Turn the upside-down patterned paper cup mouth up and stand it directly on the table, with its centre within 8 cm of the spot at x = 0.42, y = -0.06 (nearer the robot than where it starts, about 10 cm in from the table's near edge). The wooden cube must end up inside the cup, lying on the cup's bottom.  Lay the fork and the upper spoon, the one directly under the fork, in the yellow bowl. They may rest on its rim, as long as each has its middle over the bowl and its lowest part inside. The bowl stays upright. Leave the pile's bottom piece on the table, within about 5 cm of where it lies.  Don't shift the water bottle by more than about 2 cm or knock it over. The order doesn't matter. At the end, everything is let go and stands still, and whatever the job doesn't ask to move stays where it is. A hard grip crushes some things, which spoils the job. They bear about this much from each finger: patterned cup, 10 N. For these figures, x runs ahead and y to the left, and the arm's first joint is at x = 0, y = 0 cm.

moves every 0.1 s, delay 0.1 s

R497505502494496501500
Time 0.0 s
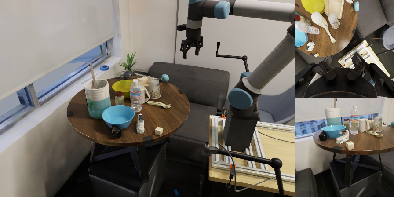C531 R559603532500600501580499559085

R495510503488492501500
R495510503488492501500
R493513504484490503500
R492515505481489504500
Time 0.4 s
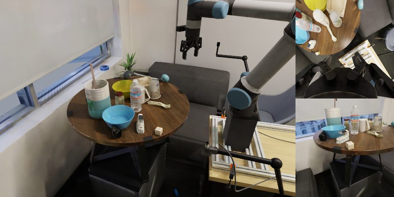C531 R558605532500600494577504563085

R494512504484491504500
R493514505483491506500
R492515505482490508500
R493512504485492507500
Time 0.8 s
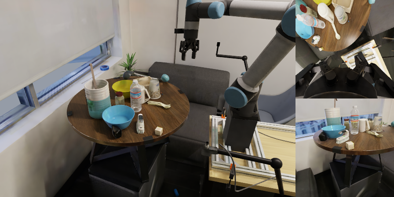C531 R556608533497598480572516568085

R493515504484492510500
R492516505483492512500
R494514503486493510500
R493516504485493512500
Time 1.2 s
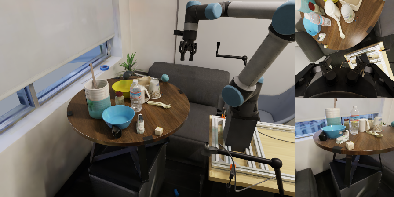C531 R554610535491594467565531570085

R492517504484493515500
R494515503487495512500
R493516504487495515500
R492517504487495517500
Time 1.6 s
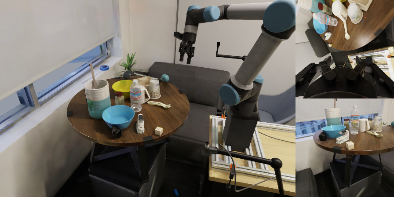C531 R552613536483588456556546569085

R494514503489496514500
R493516503489497517500
R492517504489497520500
R494514503491498517500
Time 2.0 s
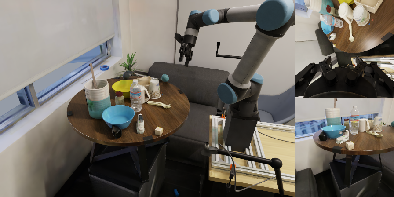C531 R550617538473581447547559566085

R493515504491499520500
R492516505492499522500
R494514503493500518500
R492515504494500520500
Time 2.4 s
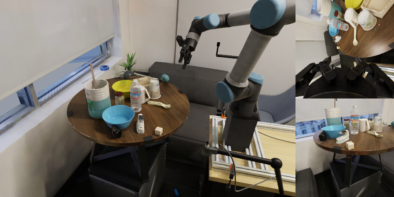C531 R548620539461571442535570562085

R492516505495501522500
R493514503496501518500
R492515504497502521500
R491516505498503523500
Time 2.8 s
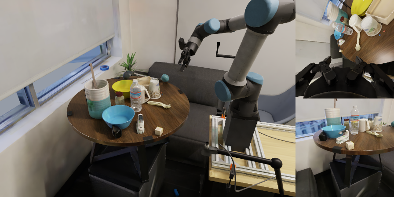C531 R546623541449560439521578559085

R493514504498503519500
R492515505499504521500
R492516506500505523500
R493513504500505519500
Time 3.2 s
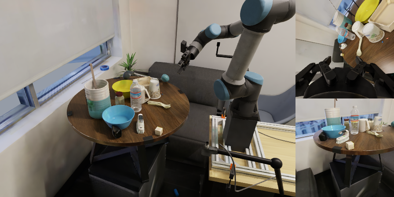C531 R544626542438551440510580559085

R492515505502506521500
R492516506503507522500
R493513504503506518500
R493515505504507520500
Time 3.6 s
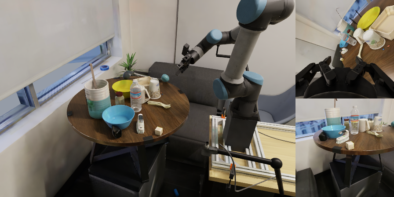C531 R542629544428540444498580560085

R492516506505508521500
R493513504504507517500
R492515505506508518500
R492516506507509519500
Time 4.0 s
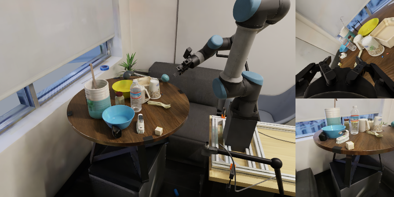C531 R540632545419530450488576564085

R494513504506507515500
R493515505507509517500
R492516506508510518500
R494513504506508514500
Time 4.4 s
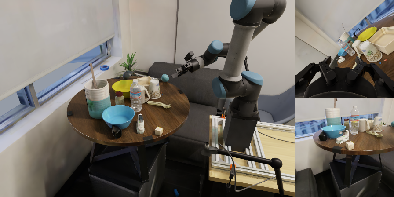C531 R538635547412520457482570569085

R493515505508510515500
R492516506509511515500
R494513505508509512500
R493514505509510512500
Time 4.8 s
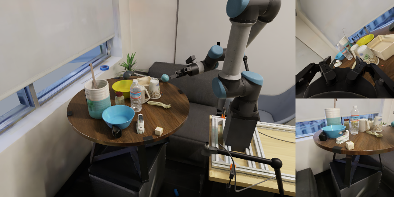C531 R536638549407511465479562575085

R492516506510511512500
R494513504508509510500
R493515505510510510500
R492516505511511510500
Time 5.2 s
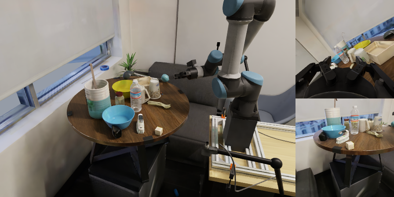C531 R534642551403504475480553583085

R494513503509509508500
R493515504510510508500
R492516505512511507500
R494513503509509506500
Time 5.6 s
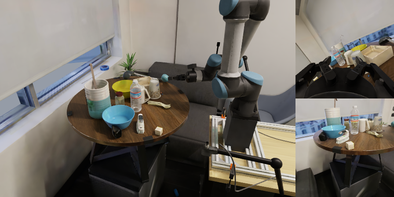C531 R532645553401499483484543589085

R493515504511510505500
R493516504511511504500
R494514503509509503500
R494515504510509502500
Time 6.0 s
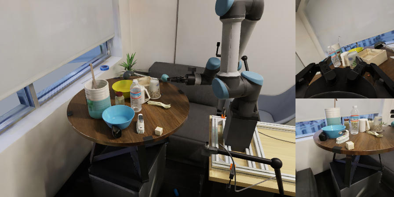C531 R530648554400495491490534594085

R493515504510509502500
R494514504510509501500
R493514504510509500500
R494513504510508500500
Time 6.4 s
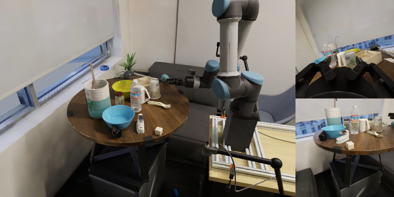C531 R529651556400494497496526596085

R494512504509508499500
R495512503509507499500
R496509502506505499500
R497508502506504498500
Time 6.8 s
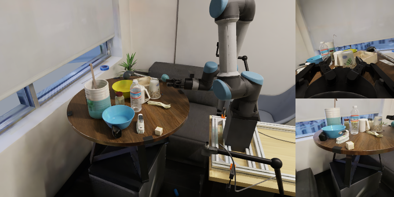C531 R527654557400495504503517598085

R497508502505504498500
R497508502505504498500
R497508502505504498500
R497507501505504498500
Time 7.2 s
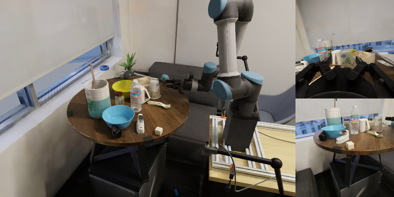C531 R527656558400496507507512599085

R497507501504503498500
R497506501504503498500
R498505500503502499500
R498505500503502499500
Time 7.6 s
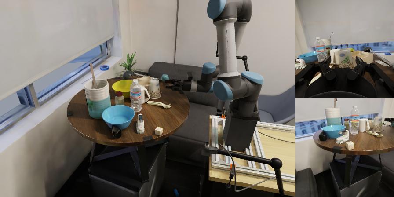C531 R526657558401497510509509599085

R499504500502502499500
R499504500502502498500
R498504500502502498500
R498505500503502498500
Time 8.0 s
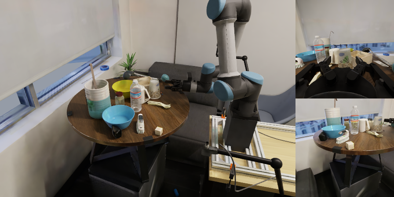C531 R526658559401497511511506599085

R498504501503502498500
R498504501503502498500
R498505501503502498500
R499505500503502498500
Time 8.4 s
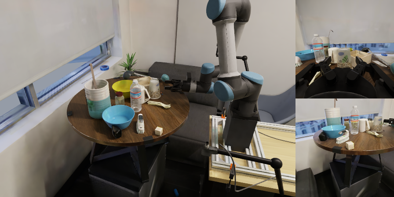C531 R525658559401498513513503599085

R499505500502502498500
R499505500502502498500
R499504500
R499503499
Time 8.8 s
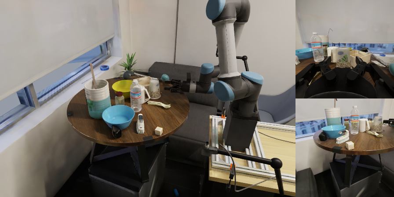C531 R525659560401500515515500599085

R500502499
R500502499
R500501499
hold
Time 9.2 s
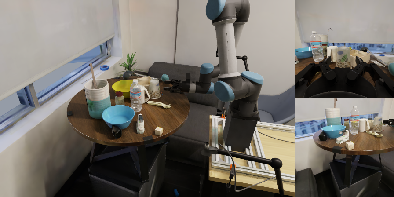C531 R525660560401500515515500599085

hold
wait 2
R495499500
R489498501
R484498502
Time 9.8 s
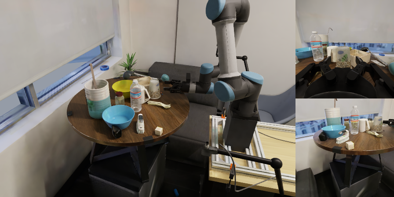C531 R524660559401500515515500599085

R481498503
R479498503
R478499503
R478499503
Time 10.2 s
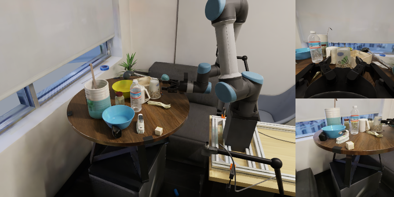C531 R519659560401500515515500599085

R478500503
R478500503
R477500503
R477500504
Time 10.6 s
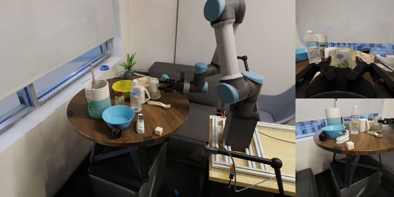C531 R515659561401500515515500599085

R477500504
R477500504
R478500503
R483500502
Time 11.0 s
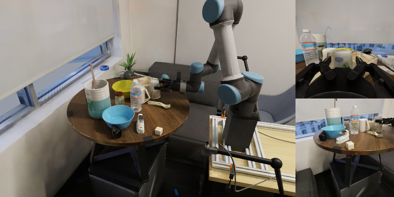C531 R509659562401500515515500599085

R484500502
R485500502
R487500502
R488500502
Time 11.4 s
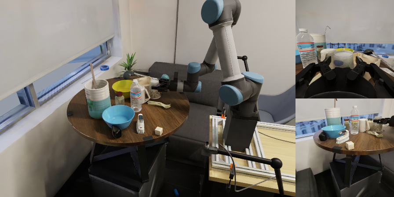C531 R505659562401500515515500599085

R492500502500500500476
R495500501500500500476
R497500501500500500476
R499500501500500500477
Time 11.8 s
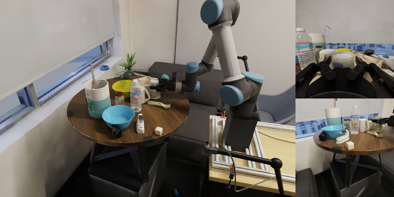C531 R503659562401500515515500599070

R499501500500500500491
R500501500
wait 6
R501494500
R502488500
R502487500
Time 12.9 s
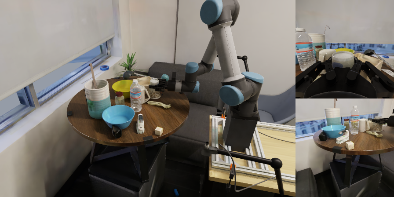C531 R503659563401500515515500599061

R505484499
R508482499
R509482499
R511482498
